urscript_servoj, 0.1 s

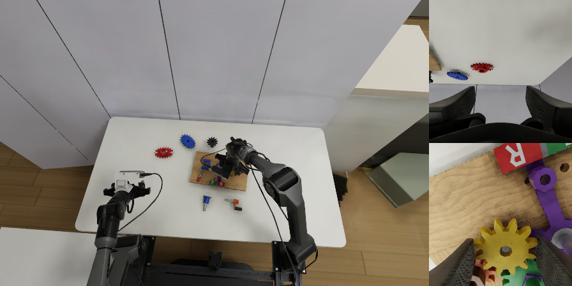R joints 37 125 -88 -2 57 -117, 346 -68 50, -1 2 -100, 47 88 1, 53. L joints 11 43 -24 -5 33 9, 220 325 185, 68 5 -73, -6 100 1, 69. Camera -95 6 1091, 49 0 -87, 3 -100 1
servoj([0.6523, 2.1741, -1.5365, -0.0353, 0.9952, -2.0507]) # right
rq_move(121) # right
servoj([0.1848, 0.7427, -0.4165, -0.0906, 0.5797, 0.1520]) # left
rq_move(79) # left

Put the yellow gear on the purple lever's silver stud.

servoj([0.6484, 2.1769, -1.5463, -0.0351, 1.0115, -2.0481]) # right
rq_move(225) # right
rq_move(78) # left
